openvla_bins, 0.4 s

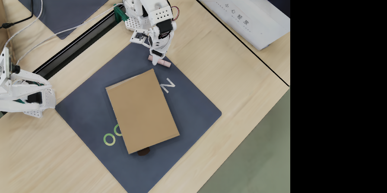R 42 -131 601, -2 20 98, 41 -89 19, 33. Camera 616, 5 -19 -98

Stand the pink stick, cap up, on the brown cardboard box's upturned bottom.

133 130 143 129 125 118 74
